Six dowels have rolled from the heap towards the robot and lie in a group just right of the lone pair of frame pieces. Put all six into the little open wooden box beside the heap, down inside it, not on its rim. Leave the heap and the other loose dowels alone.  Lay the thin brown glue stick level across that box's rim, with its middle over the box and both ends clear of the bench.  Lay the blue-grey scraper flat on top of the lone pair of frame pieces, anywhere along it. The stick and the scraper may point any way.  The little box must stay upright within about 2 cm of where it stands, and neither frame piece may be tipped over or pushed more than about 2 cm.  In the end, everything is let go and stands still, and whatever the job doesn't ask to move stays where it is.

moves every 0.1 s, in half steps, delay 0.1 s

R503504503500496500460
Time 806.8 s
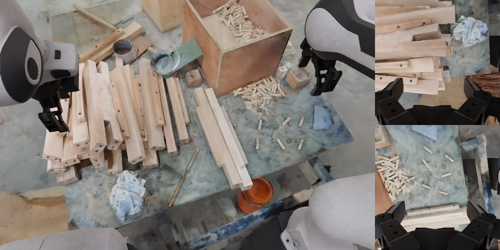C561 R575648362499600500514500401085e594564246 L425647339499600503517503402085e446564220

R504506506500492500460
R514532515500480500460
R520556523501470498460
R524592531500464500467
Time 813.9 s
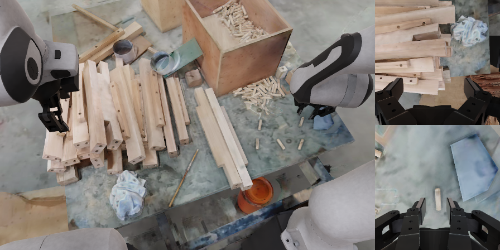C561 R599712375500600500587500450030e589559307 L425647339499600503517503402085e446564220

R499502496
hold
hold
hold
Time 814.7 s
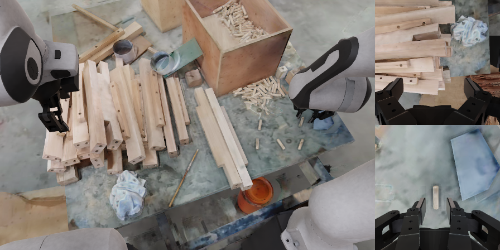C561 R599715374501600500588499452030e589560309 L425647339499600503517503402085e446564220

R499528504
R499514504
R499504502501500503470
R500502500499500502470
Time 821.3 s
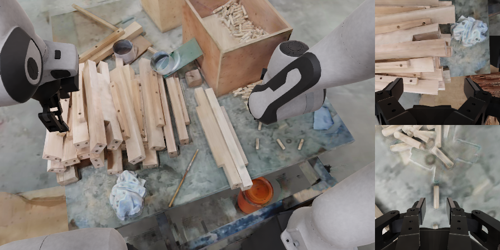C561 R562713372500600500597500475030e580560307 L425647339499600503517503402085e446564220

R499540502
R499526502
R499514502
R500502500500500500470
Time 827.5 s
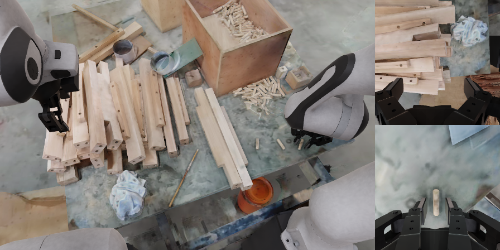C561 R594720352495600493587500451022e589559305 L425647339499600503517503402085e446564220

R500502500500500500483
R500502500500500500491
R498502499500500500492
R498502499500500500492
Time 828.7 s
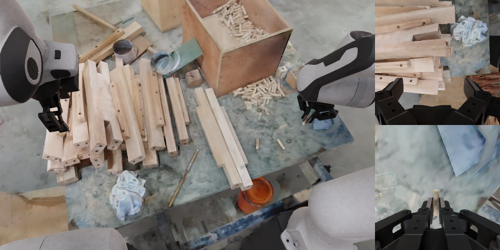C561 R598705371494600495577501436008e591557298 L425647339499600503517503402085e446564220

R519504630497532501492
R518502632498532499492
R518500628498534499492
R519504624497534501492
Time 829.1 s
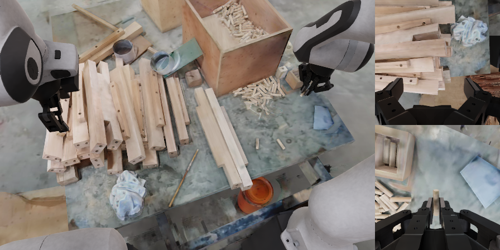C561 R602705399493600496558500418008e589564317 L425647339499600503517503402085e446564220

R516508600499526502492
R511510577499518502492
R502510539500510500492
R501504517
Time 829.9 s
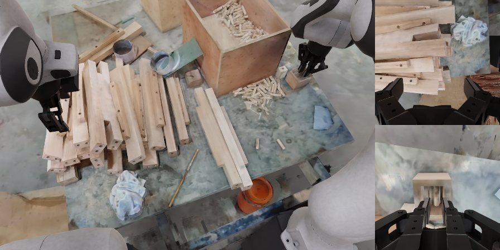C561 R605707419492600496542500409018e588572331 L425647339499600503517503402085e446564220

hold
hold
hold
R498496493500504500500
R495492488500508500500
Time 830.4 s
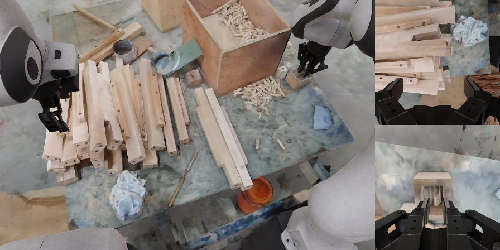C561 R605707419492600496541500409019e587572331 L425647339499600503517503402085e446564220

R484488459501526498511
R472488436501542496511
R459494405502556492508
R458498396501566492500
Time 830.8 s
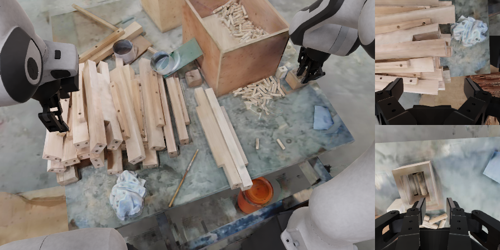C561 R601706409493600498517500402030e586567323 L425647339499600503517503402085e446564220

R458502390501568492500
R460500397501566492500
R476498438500536494500
R473498434498540493500
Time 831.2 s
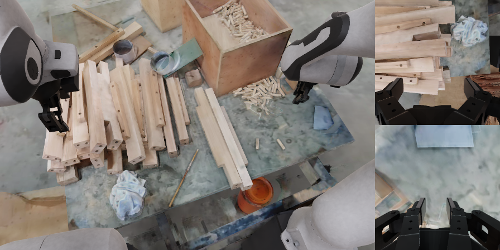C561 R592706388498600500471500404030e586560309 L425647339499600503517503402085e446564220

R469500419496564492500
R451510379496572492500
R444514373498576493500e521484429
R455524387496574494500
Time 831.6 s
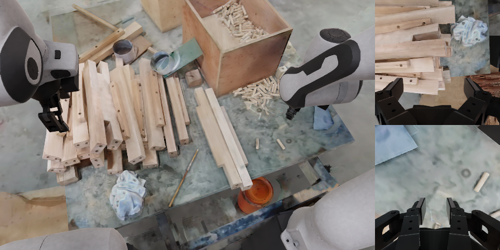C561 R585707371502600498435499424030e589557299 L425647339499600503517503402085e446564220

R457528398496570494500
R470520431497542497500
R484512465499520497500
R499502496500510500500
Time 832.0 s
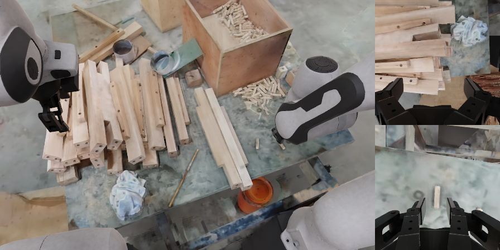C561 R578712353503600494411500455030e590556293 L425647339499600503517503402085e446564220

hold
hold
hold
hold
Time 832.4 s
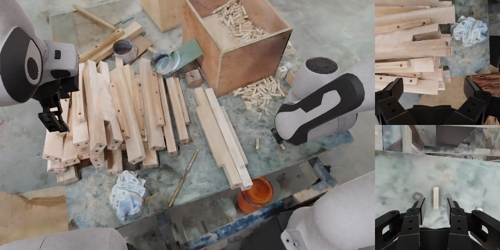C561 R577712353503600494410500457030e589556293 L425647339499600503517503402085e446564220

hold
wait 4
R500512500
R500524500
R500536500
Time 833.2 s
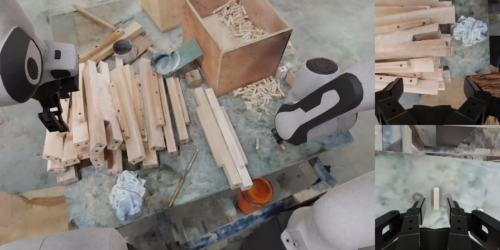C561 R578713353503600494409500458030e589557295 L425647339499600503517503402085e446564220

R497538501
R497526501
R497514501
R497504503500500500470
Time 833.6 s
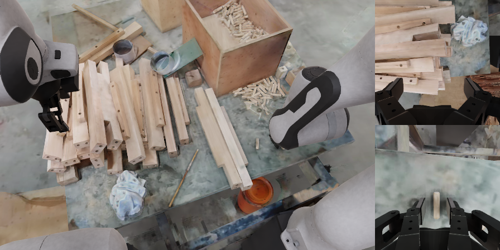C561 R578720352503600494409500457030e584559304 L425647339499600503517503402085e446564220

R497502501500500500470
R497502501500500500474
R498500499500500500483
R498500499500500500491
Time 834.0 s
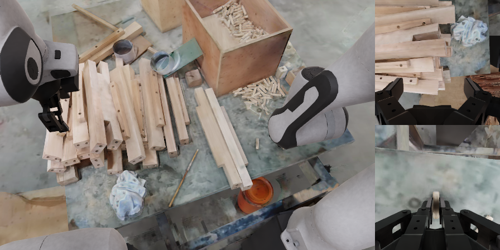C561 R578720353503600494409500458008e584559305 L425647339499600503517503402085e446564220

R498500499500500500492
R498486499500500500492
R499474502
R509450518500488500492
R516436535500476500492
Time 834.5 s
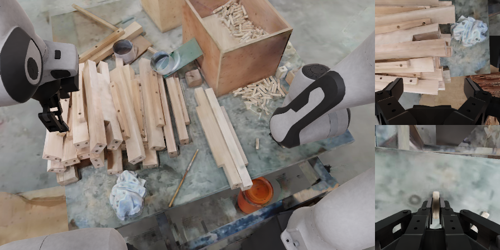C561 R577717353503600494410500456008e586558301 L425647339499600503517503402085e446564220

R532440569498458499492
R540452591498442499492
R545480607499436497492
R545494609501432498492
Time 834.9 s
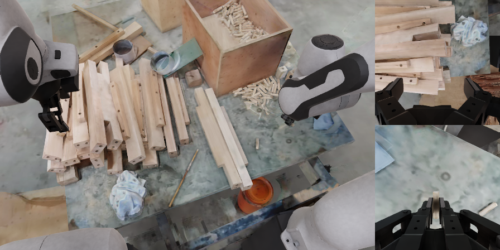C561 R584705369505600496432500427008e590557296 L425647339499600503517503402085e446564220

R542504610498430499492
R545502613497432501492
R545500613497432501492
R545500613499432502492
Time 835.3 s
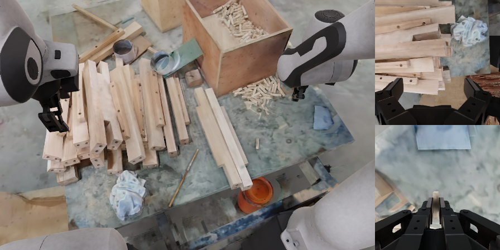C561 R593705392508600499479500402008e585561311 L425647339499600503517503402085e446564220

R542502610499434502492
R541502608499434502492
R533506586500448500492
R527510566500462500492
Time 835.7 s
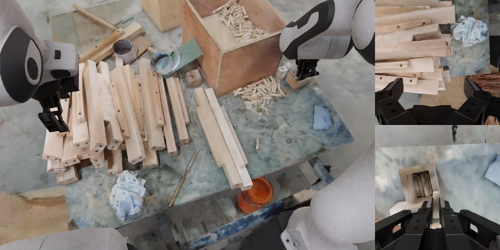C561 R602706415507600502529500404008e584568325 L425647339499600503517503402085e446564220

R511510531497478501492
R504504514499492502492
R501498503500498500514
R502500501500500500511
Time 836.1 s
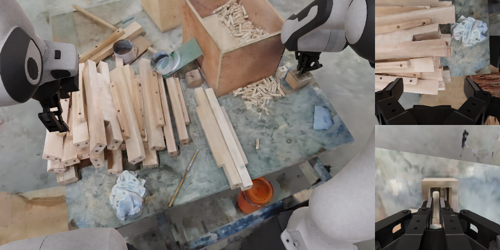C561 R604708422506600503542500409008e585572331 L425647339499600503517503402085e446564220

R503500499500500500510
hold
hold
hold
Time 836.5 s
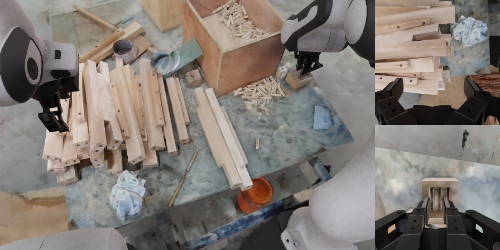C561 R604708422506600503542500409019e585572331 L425647339499600503517503402085e446564220

hold
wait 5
R501496492
R500492481500496500500
R498488441499482502511
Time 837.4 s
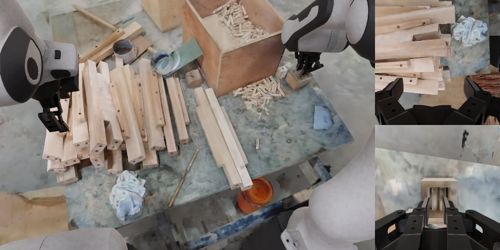C561 R604707421506600503543500410019e585571329 L425647339499600503517503402085e446564220

R497490406499472502511
R477494377499464502508
R457498373499458502500
R431500383499458502500
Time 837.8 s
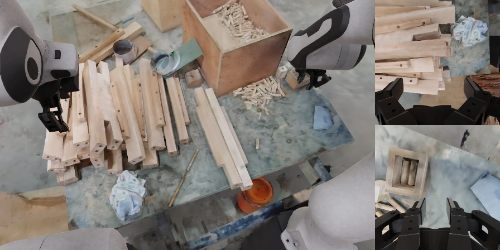C561 R601706401504600503563500422030e587563317 L425647339499600503517503402085e446564220

R421500393499456502500
R407500403497456501500
R402502407497458503500
R398510412497456501500
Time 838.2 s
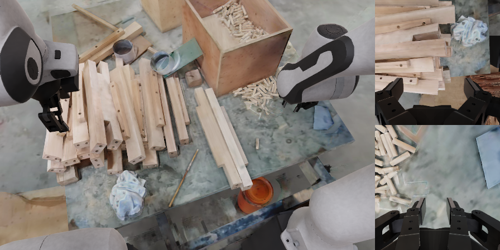C561 R583706378502600502585500448030e587558302 L425647339499600503517503402085e446564220

R396518412497456501500
R409524416497462501500
R423524420499466502500
R454518447499478502500
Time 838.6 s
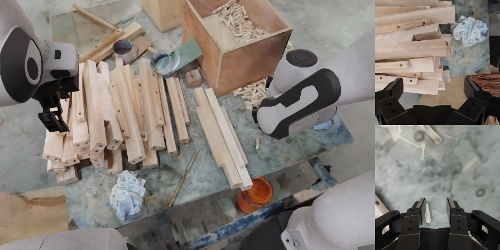C561 R563710359501600501597499478030e584557295 L425647339499600503517503402085e446564220

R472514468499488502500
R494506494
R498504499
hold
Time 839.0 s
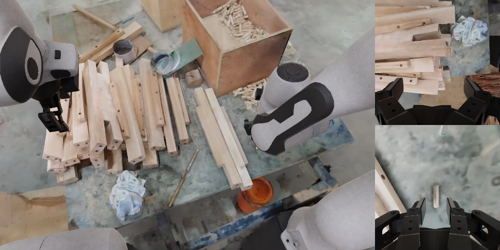C561 R558712353500600500599500486030e583557294 L425647339499600503517503402085e446564220

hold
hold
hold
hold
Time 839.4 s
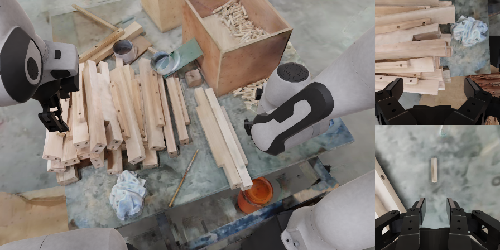C561 R558712353500600500599500486030e583557295 L425647339499600503517503402085e446564220

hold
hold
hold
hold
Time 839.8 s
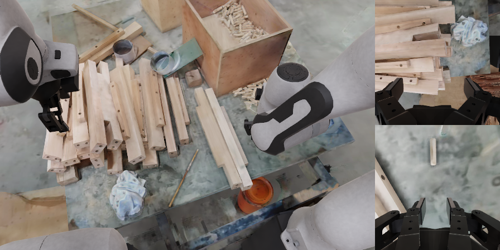C561 R558712353500600500599500486030e582557295 L425647339499600503517503402085e446564220

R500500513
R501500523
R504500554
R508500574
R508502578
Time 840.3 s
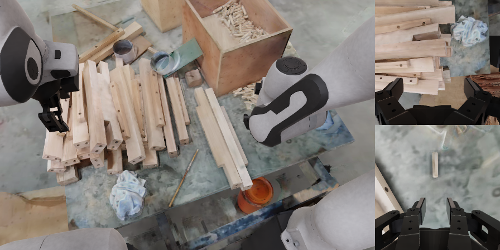C561 R558712361500600501599501486030e581558299 L425647339499600503517503402085e446564220

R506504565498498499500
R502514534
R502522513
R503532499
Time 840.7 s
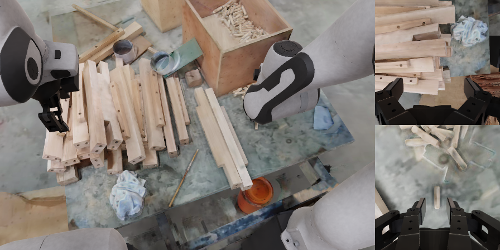C561 R559714372500600500599500487030e579560308 L425647339499600503517503402085e446564220

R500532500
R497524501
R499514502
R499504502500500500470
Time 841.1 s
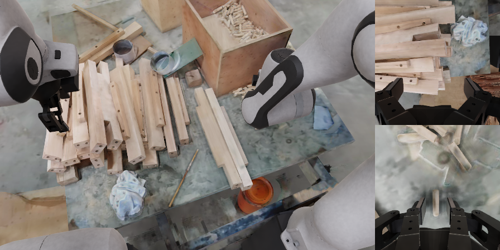C561 R559720372500600500599500487030e576563314 L425647339499600503517503402085e446564220

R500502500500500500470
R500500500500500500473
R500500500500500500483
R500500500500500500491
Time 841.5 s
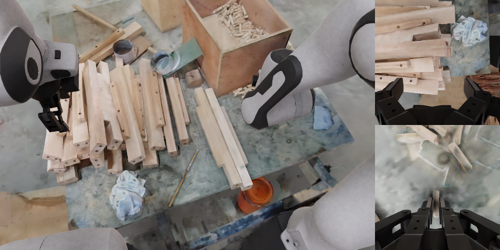C561 R559720372500600500599500487008e576563315 L425647339499600503517503402085e446564220

R500500500500500500492
R500500500500500500492
hold
R500486500
R499474502
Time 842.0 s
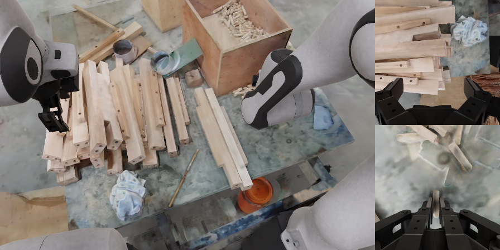C561 R559720372500600500599500487008e576563314 L425647339499600503517503402085e446564220

R514450515500510500492
R531436527500518500492
R561440553500532500492
R578452571498546499492
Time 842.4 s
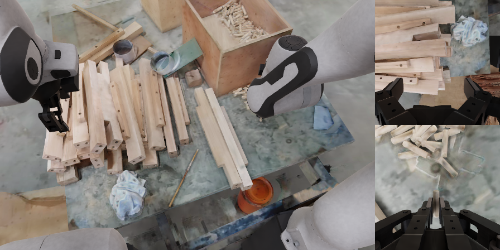C561 R564710377500600501597501476008e580560308 L425647339499600503517503402085e446564220

R592478586498550499492
R589494588498552499492
R587504589498554499492
R584504590498554499492
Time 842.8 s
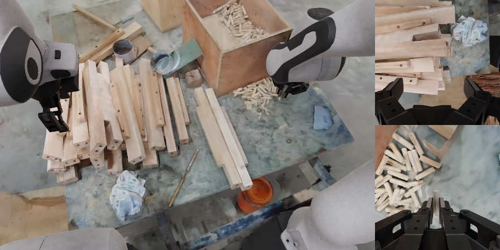C561 R583705395500600501580500440008e584562312 L425647339499600503517503402085e446564220

R581500593499552502492
R577502592499550502492
R559508578497540501492
R541510562498530499492
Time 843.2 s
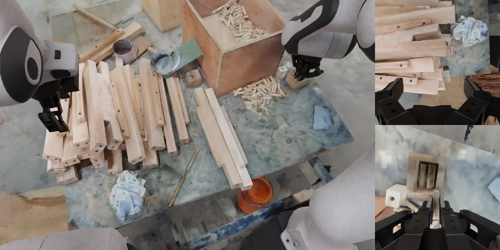C561 R601706414500600500552500414008e585568325 L425647339499600503517503402085e446564220

R515510532500516500492
R505506512
R498500499499502502514
R499500502499502502511
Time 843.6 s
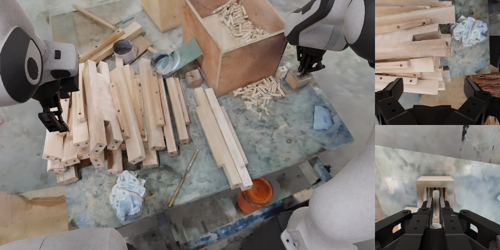C561 R605708420501600500542500409008e585572331 L425647339499600503517503402085e446564220

R498500499500500500510
hold
hold
hold
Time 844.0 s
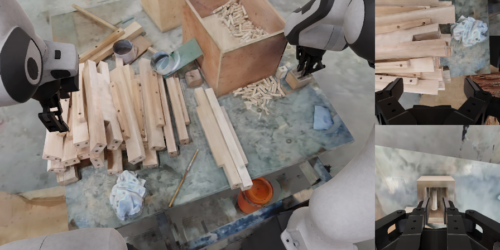C561 R605708420500600500542500409019e585572331 L425647339499600503517503402085e446564220

hold
hold
hold
R502494494500498500500
R504492489500494500500
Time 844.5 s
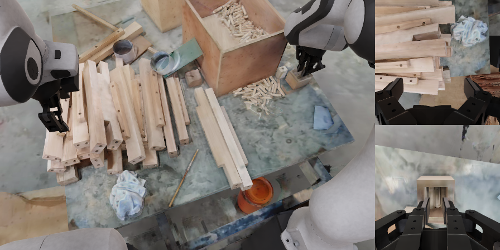C561 R605708420500600500542500409019e585571330 L425647339499600503517503402085e446564220

R515488459500478500500
R524490432500464500500
R535494404499452502540
R536500394502444501540
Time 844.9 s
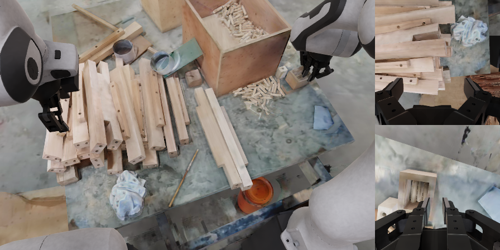C561 R608706410500600499560499420020e587567324 L425647339499600503517503402085e446564220

R536510390502442501540
R536516388502440501540
R534518402500446500540
R532518414502452501535
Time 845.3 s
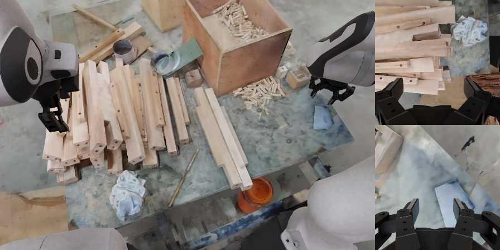C561 R616708387500600500589500453053e592562312 L425647339499600503517503402085e446564220

R518514443500468500527
R514510464500482500518
R504502493500492500509
hold
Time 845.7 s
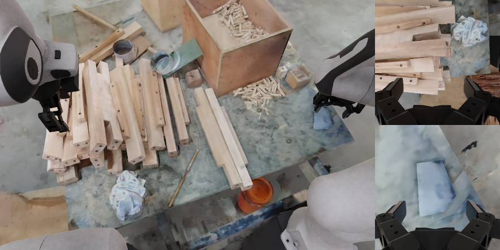C561 R620711376500600500596500473083e594560308 L425647339499600503517503402085e446564220

hold
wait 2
R500512500
R500524500
R502542501
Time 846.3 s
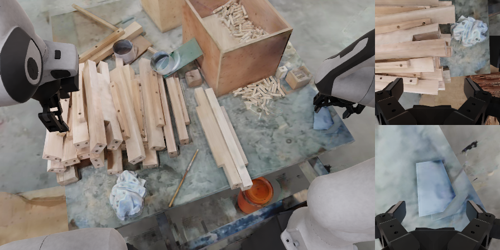C561 R620712375500600500596500473083e594561309 L425647339499600503517503402085e446564220

R501548503
R501542503
R501534503
R501520503
